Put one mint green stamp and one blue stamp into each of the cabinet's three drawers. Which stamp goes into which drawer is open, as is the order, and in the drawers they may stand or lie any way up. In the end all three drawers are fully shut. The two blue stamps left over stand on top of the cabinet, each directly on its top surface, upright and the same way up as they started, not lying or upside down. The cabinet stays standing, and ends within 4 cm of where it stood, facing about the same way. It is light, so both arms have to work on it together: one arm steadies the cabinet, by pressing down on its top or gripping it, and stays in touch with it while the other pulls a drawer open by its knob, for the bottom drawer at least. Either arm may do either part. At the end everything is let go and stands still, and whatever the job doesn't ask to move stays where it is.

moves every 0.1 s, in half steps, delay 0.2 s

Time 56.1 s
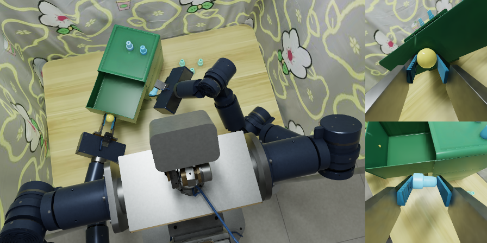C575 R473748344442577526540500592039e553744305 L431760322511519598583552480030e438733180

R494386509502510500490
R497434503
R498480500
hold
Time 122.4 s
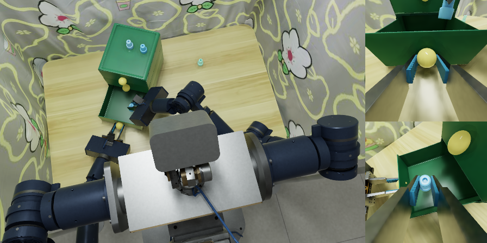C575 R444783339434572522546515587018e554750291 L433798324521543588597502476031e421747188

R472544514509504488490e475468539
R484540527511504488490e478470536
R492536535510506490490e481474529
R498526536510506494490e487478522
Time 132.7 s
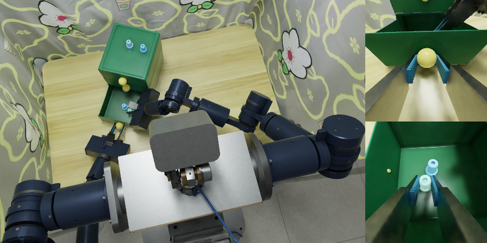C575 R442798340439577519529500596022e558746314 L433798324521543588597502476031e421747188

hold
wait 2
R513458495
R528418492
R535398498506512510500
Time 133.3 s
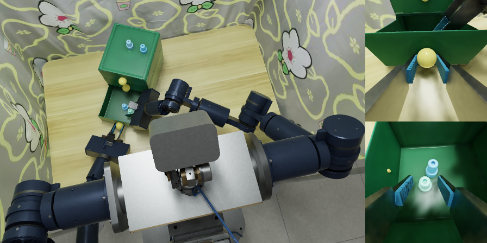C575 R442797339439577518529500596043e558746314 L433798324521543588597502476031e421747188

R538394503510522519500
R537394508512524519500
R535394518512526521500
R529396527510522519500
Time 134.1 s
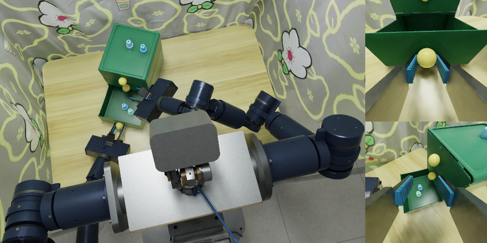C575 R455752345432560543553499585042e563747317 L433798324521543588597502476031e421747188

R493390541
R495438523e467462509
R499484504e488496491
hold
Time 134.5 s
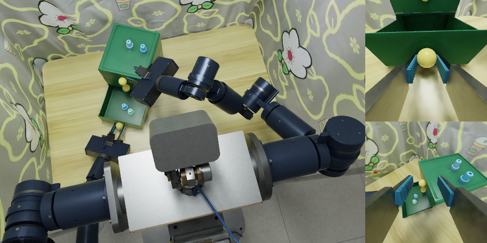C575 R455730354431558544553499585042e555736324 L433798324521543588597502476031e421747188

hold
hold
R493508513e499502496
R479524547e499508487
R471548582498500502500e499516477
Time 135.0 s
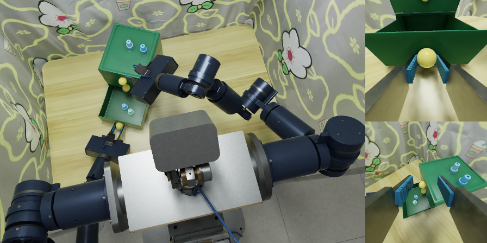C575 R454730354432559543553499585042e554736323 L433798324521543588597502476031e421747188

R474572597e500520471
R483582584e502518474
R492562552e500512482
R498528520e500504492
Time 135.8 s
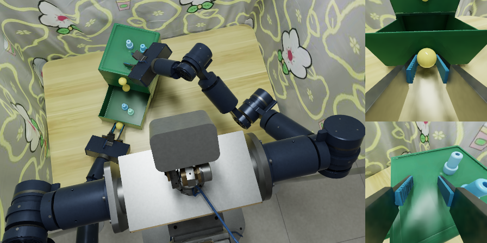C575 R449747375432559543553500585042e554740317 L433798324521543588597502476031e421747188

R502502500
hold
R502504500
R502504500
R502504500
R502504500
R502506498
R500504498
R502504500e506498512
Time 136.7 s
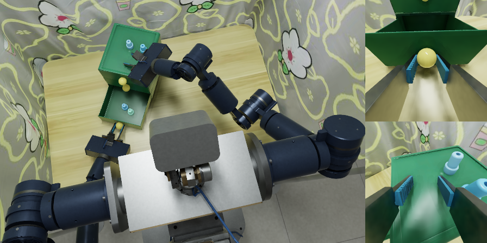C575 R448747375431559543553500585042e554740317 L433798324521543588597502476031e421747188

R502506500e508500512
R502504502
R502502500
R502504500
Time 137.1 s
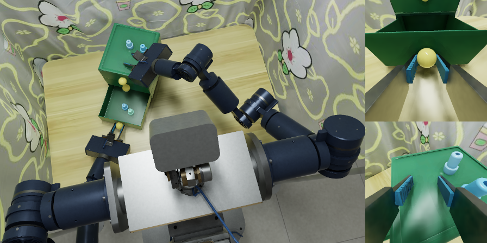C575 R449747375431558543553500585042e556741317 L432798324521543588597502476031e421747188

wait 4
L503500507e507502506
L505500522e512510519
L510498539e517520535
L514498556502502502490e525528551
L517498569e531530564
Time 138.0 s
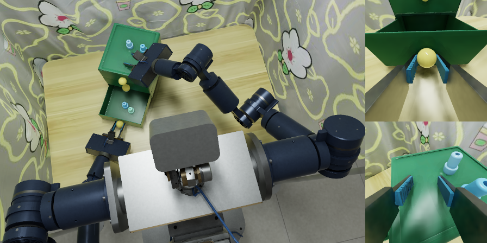C575 R449747375431558543553500585042e556741318 L433798327521543588597501476031e423749191

L519498578499502504490e534530575
L520498583497502505490e535528582
L521500581495502505490e534522584
L520498574495500503490e533516581
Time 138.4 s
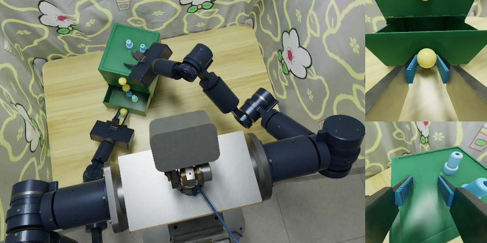C575 R449747375431558543553500585042e556741318 L437798341521544587597502475031e429755205

L516500565493500503490e528510574
L512498554494500501490e525506563
L510498539494500501490e518502547
L507496524e510500529
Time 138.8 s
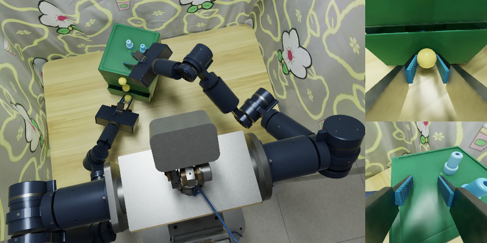C575 R449747375431558543553500585042e556741318 L440798356521548585597503475031e435758220

L504500509e504500511
hold
hold
hold
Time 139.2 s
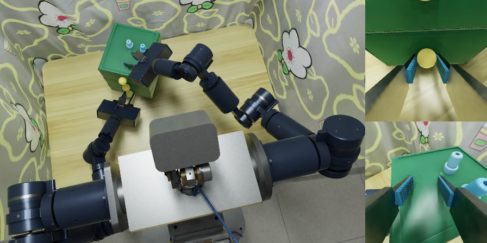C575 R449747375431558543553500585042e556741318 L441798360520550584597502475031e437758226

hold
L500500500500500500540
L500500500500500500540
L500500500500500500540
L500500500500500500531
L500500500500500500515
hold
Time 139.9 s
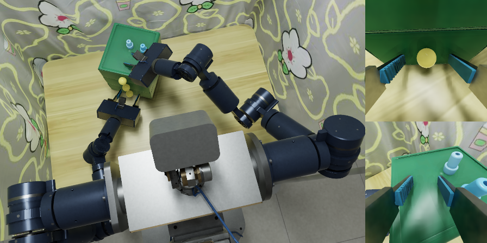C575 R449747375431558543553500585042e556741318 L441799360520550584597502475083e437758226

hold
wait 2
R510458494 L492468472
R519418488 L486438445
R526404485 L475434439
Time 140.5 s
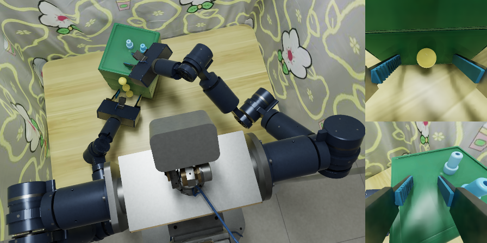C575 R449747375431559543553500585042e555740318 L441797359520550584597502475092e437758225

R531406482 L463432446
R539412480 L451432454
R546414478 L443434461
R525450487 L468464478
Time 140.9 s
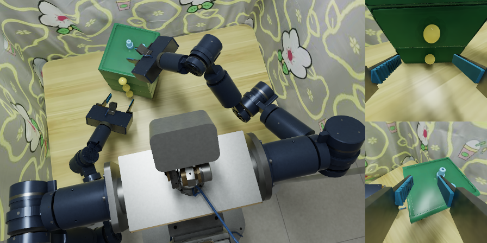C575 R456730372432559543553500585042e553735322 L435782348520549584597502475092e439755217

R505486497 L493492494
hold
hold
hold
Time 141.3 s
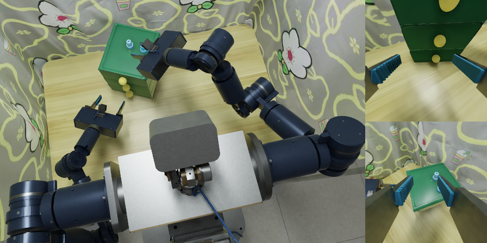C575 R461720370432559543554500584042e552731325 L428775344520550584597503476092e437756216

hold
hold
hold
hold
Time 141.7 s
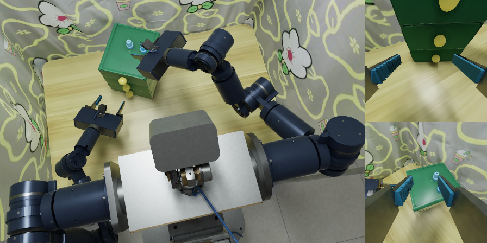C575 R461720370432559543554500584042e552731325 L428775344520550584597503476092e437756216

hold
hold
hold
hold
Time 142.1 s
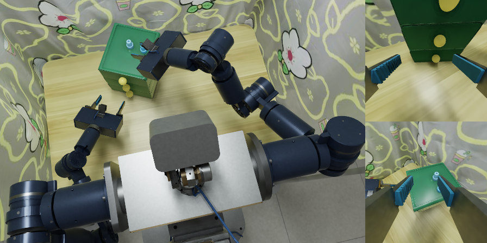C575 R461720370432559543554500584042e552731325 L428775344520550584597503476092e437756216

hold
hold
hold
hold
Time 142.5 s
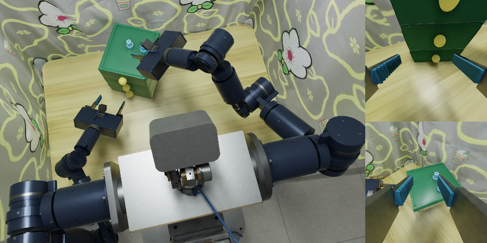C575 R461720370432559543554500584042e552731325 L428775344520550584597503476092e437756216

done
